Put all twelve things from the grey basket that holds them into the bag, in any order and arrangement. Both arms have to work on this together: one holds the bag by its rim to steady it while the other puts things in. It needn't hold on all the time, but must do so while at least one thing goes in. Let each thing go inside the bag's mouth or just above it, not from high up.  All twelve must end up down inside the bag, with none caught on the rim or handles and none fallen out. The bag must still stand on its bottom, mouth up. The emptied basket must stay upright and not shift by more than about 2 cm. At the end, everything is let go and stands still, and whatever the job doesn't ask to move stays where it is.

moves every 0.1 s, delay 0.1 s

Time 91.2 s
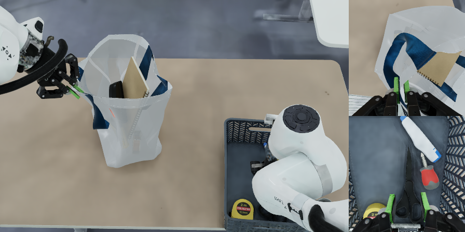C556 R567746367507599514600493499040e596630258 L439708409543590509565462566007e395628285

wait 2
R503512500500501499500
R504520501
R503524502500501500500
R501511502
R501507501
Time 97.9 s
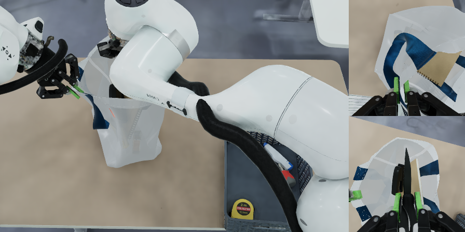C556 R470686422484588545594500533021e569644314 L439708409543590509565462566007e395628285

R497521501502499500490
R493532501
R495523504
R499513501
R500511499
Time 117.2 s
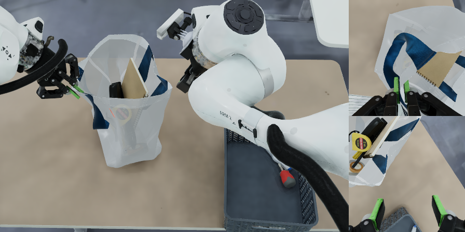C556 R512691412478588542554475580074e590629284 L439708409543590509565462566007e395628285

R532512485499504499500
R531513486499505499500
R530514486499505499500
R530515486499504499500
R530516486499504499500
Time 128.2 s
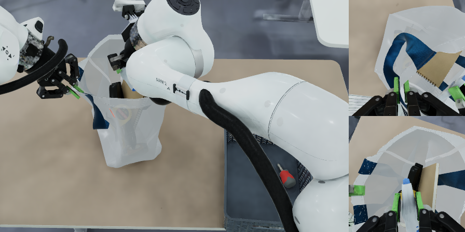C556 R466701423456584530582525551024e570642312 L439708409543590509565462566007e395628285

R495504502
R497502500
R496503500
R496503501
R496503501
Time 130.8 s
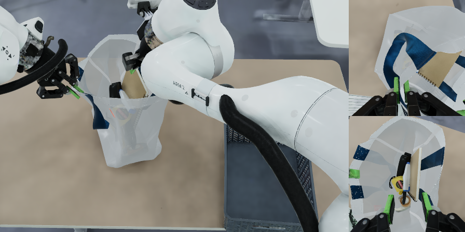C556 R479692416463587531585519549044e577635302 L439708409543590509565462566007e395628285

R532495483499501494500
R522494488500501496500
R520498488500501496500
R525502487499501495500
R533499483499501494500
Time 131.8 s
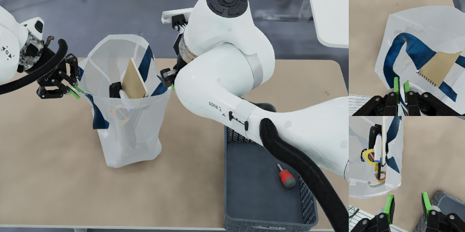C556 R507690403481593531589504545044e588629286 L439708409543590509565462566007e395628285

R520505488499501495500
R524509488499501494500
R532507483499502493500
R521503487500502496500
R520507488499502496500
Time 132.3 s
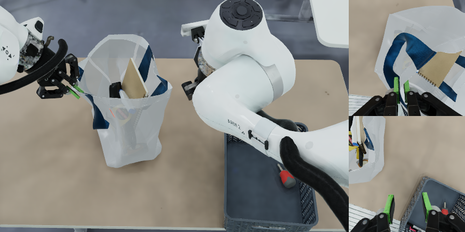C556 R520693396491595530591496542044e593628278 L439708409543590509565462566007e395628285

R524511489499502494500
R532512484499502492500
R519506488500501495500
R518509489499502496500
R523513488498502494500
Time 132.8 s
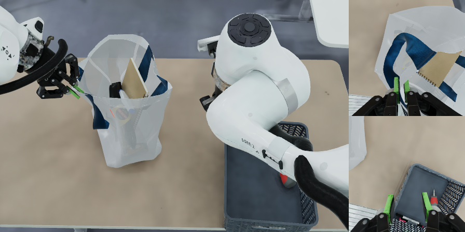C556 R532697389501596528591487539044e597628271 L439708409543590509565462566007e395628285

R531516484498503492500
R518508488500502495500
R517510490500502495500
R522515489499502494500
R529519485498503492500
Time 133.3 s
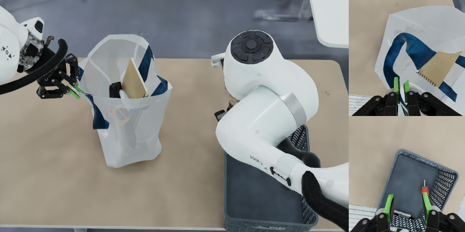C556 R545704383513596526591478535044e599628266 L439708409543590509565462566007e395628285

R518511490499502496500
R516511490499502495500
R521516489499503494500
R527522486498503492500
R516513491499502496500
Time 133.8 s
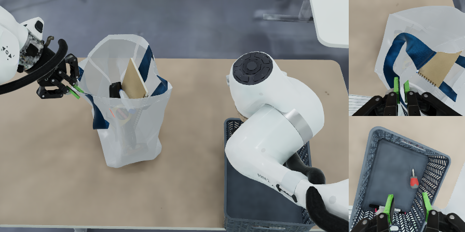C556 R557712377526594522590468531044e600629263 L439708409543590509565462566007e395628285

R515514493499502496500
R519519491499503494500
R525526488499503493500
R515516494500502496500
R513517496499502497500
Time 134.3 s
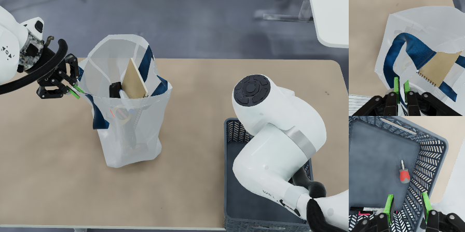C556 R568722372536592518588460527044e599629261 L439708409543590509565462566007e395628285

R515523495498502495500
R518530494498503494500
R511521498500502497500
R507516500500501498500
R505516501
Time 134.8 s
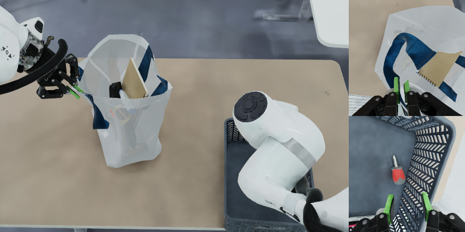C556 R575733370543589514586455524044e598629263 L439708409543590509565462566007e395628285

R504518501500501498500
R503515502
R502510501500500498500
R501509501
R501508501
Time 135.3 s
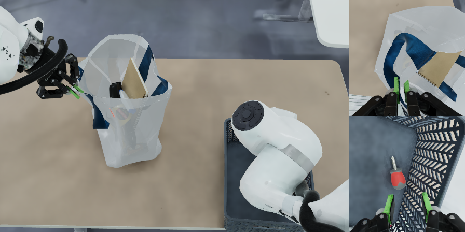C556 R577740369546588513585452523044e596628267 L439708409543590509565462566007e395628285

R501508502499501500500
R502508501
R501508502
R500504502
R500502501
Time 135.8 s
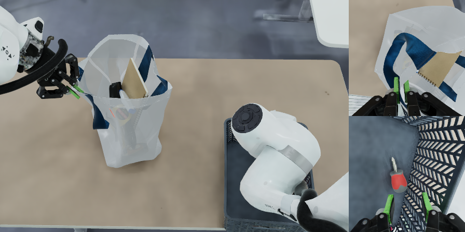C556 R578743369546588512585452522044e595628269 L439708409543590509565462566007e395628285

hold
hold
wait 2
R497503510501496505474
R494506518502493510474
R495510522502492514477
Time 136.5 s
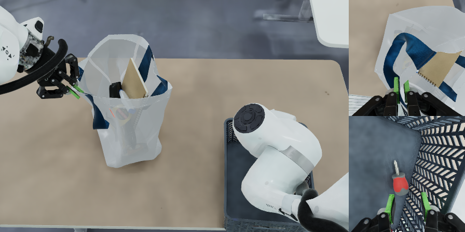C556 R577744372542589515586455525036e596628270 L439708409543590509565462566007e395628285

R495512520502492513486
R496518513501495509495
R499522506500498504500
R500519502500499502500
R501513503
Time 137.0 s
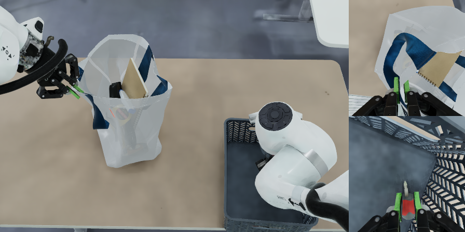C556 R576752379526595520589469532018e596628274 L439708409543590509565462566007e395628285

R502510501
R501510501
R500509502
R501507501
R500506501
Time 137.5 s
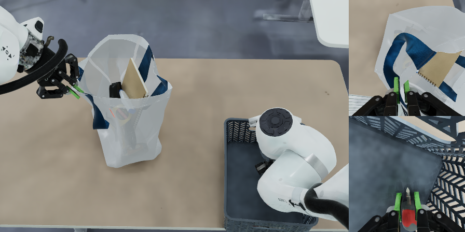C556 R576757380525595520589469532018e595628278 L439708409543590509565462566007e395628285

R500504501
R500503501
R498502500499500503500
R495501499498500505500
R496501499498499504500
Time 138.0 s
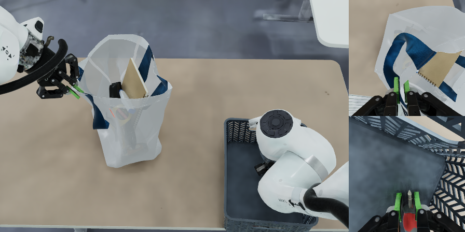C556 R576759380523595520590471532018e595628279 L439708409543590509565462566007e395628285

R498500499
hold
hold
hold
R499500500500500501482
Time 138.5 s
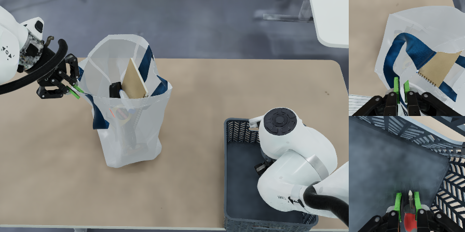C556 R576759379521596519590474533018e595628280 L439708409543590509565462566007e395628285

R499500500500500501482
R500500499500500500485
R500500499500500500492
R500500500500500500493
R500500500500501500493
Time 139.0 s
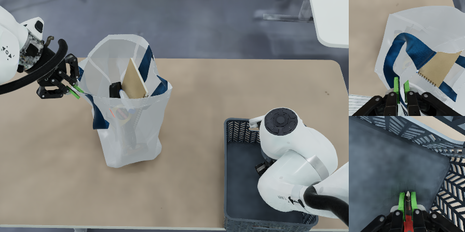C556 R575760379521596519591474534007e595628279 L439708409543590509565462566007e395628285

hold
R497486499
R494472498500500501493
R489454496500499502492
R487449494499500503493
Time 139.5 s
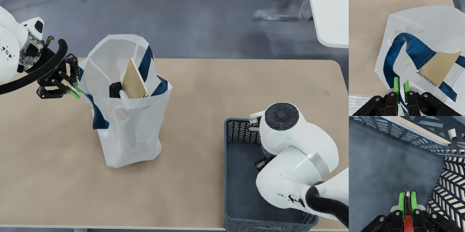C556 R574752379520596519591475533007e597628274 L439708409543590509565462566007e395628285

R483448497499500503492
R481449500499500503493
R478451502499500504492
R477450503498500505493
R474450505498500505493
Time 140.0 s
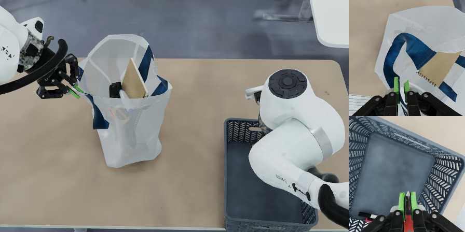C556 R564725379513597519592481533007e601629262 L439708409543590509565462566007e395628285

R473452507499500505492
R471454509499499505492
R470455510498499505492
R469456512498500506492
R467456513499500506492
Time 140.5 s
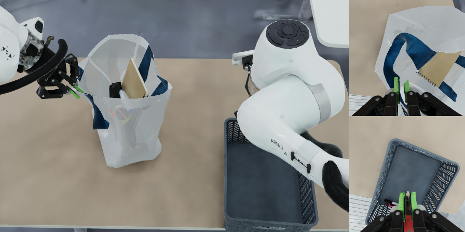C556 R549700382503598517593491535007e600629265 L439708409543590509565462566007e395628285

R467458513499500506492
R465458513498501506492
R463460515498501507492
R462462517499500507492
R460465517499500507492
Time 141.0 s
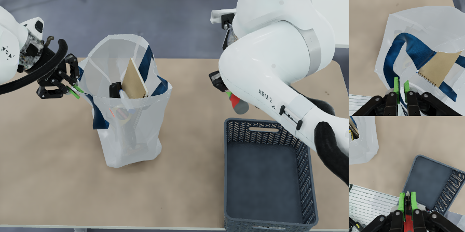C556 R531678389491598516594503535007e595628276 L439708409543590509565462566007e395628285

R459466516498501507493
R463474515498501506493
R468480514499500504493
R470484513499500504492
R480489508499501503493
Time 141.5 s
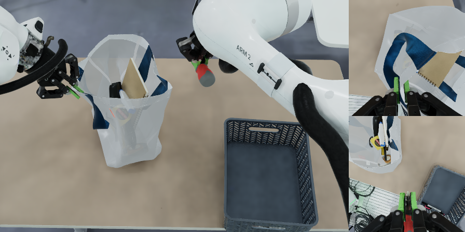C556 R512664396480597514593514534007e587630290 L439708409543590509565462566007e395628285

R480492509499501503492
R474492511500500504493
R465490514500500505492
R478495511499501503493
R480497509499501503493
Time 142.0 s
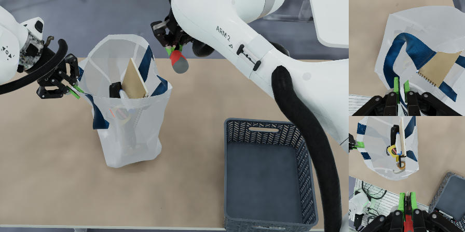C556 R499660400474596514592520534007e580634300 L439708409543590509565462566007e395628285

R473497511499500504493
R464500515499500505492
R477502512
R481505509500501503493
R477508508500501504492
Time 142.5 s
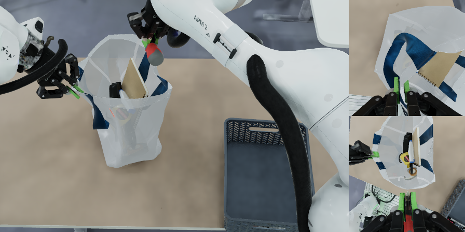C556 R486660406468594513591526534007e573639309 L439708409543590509565462566007e395628285

R467516513500501505493
R479513511
R485514507500500502493
R486519505499500503493
R479531509499501504493
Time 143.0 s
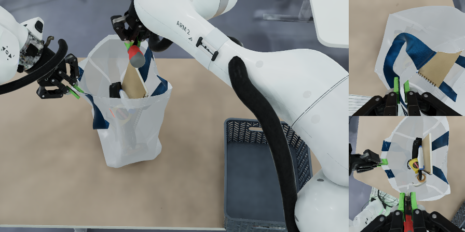C556 R475666409463592512589531533007e570643313 L439708409543590509565462566007e395628285

R486522509
R492520504
R494524501500500502493
R491537504
R494525504
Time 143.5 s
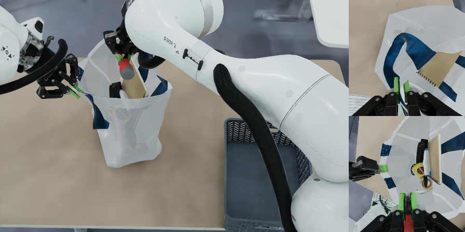C556 R469681411460591512588535532007e569643313 L439708409543590509565462566007e395628285

R497520502
R498525501500500502493
R498537502
R499526502
R500515500
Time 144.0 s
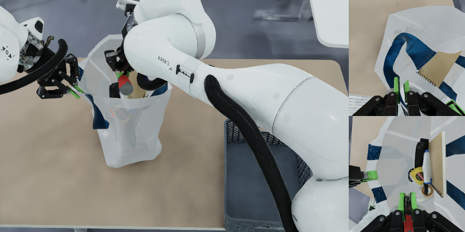C556 R467696412459590512588536532007e569643313 L439708409543590509565462566007e395628285

R500513499
R500519500
R499516501
R499510501
R500508501
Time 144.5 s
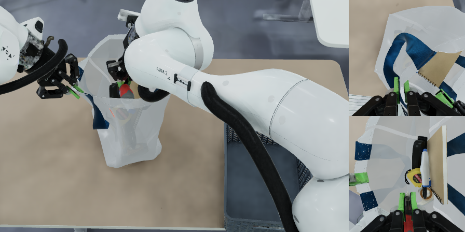C556 R467703412459590512588536532007e570643313 L439708409543590509565462566007e395628285

R500508501
R500508501500500502493
R499508501
R500508501
R500504501
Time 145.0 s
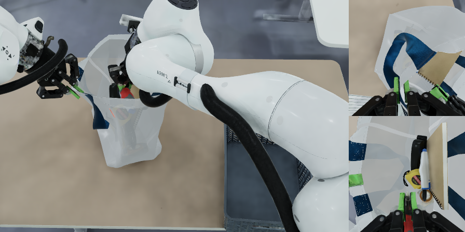C556 R467707412457590511587537532007e570643313 L439708409543590509565462566007e395628285

hold
hold
hold
hold
R499499501500500500516
R500499500500500500516
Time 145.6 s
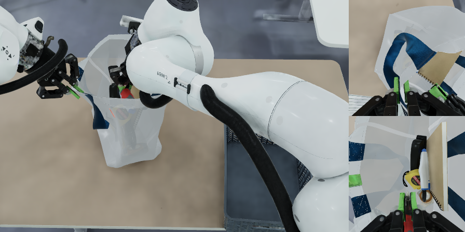C556 R467708412457590512587537532007e570642312 L439708409543590509565462566007e395628285

R507482494500499500515
R515466488499498500507
R525455479499496500500
R529460476499494500500
R529476478499494500500
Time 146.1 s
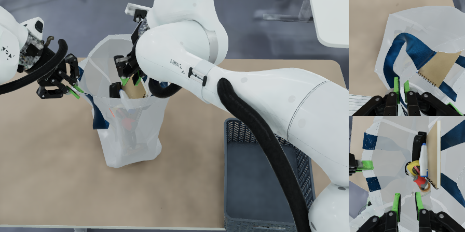C556 R474693407456589510585538536023e575638307 L439708409543590509565462566007e395628285

R527483480498494500500
R526486481498494500500
R527489479498493500500
R530493478499492500500
R530495478499493500500
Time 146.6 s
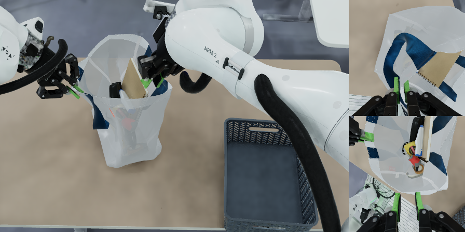C556 R488684397456590502580539545023e583632297 L439708409543590509565462566007e395628285

R530498479499493500500
R530500478498492500500
R530502478498492500500
R530504478498491500500
R530506478499491500500
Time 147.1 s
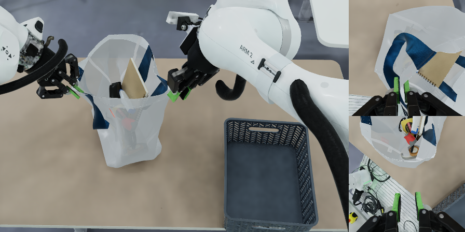C556 R503684386456590494573540556023e589629287 L439708409543590509565462566007e395628285

R530508478498492500500
R529510479498492500500
R528512479498491500500
R528513480499491500500
R528515480499491499500
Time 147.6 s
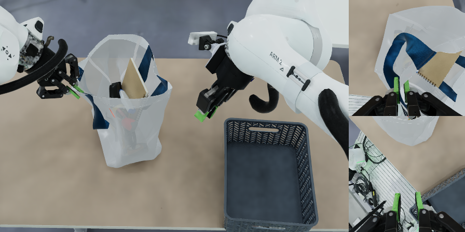C556 R518689376458589484563541566023e594628279 L439708409543590509565462566007e395628285

R527515480499491499500
R527517481498491499500
R527519482498491500500
R527520482499490499500
R526520482499491499500
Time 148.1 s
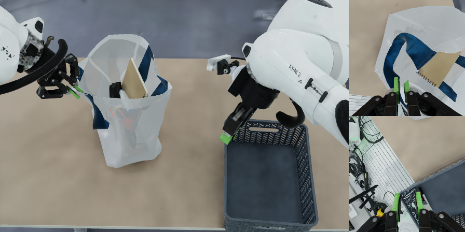C556 R532698367463589475551543575023e597628273 L439708409543590509565462566007e395628285

R525521481499491499500
R525522482499491499500
R524523483499491499500
R522523483499491499500
R522525483499491499500
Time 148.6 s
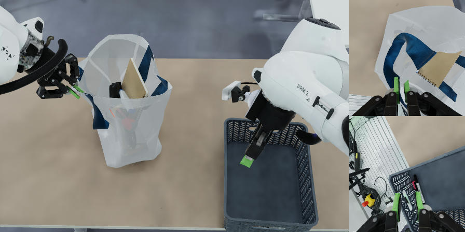C556 R544709358469589467538543582023e600628269 L439708409543590509565462566007e395628285

R522526482499492499500
R519526484499492499500
R518527484499492499500
R517528485500493499500
R514530485500494499500
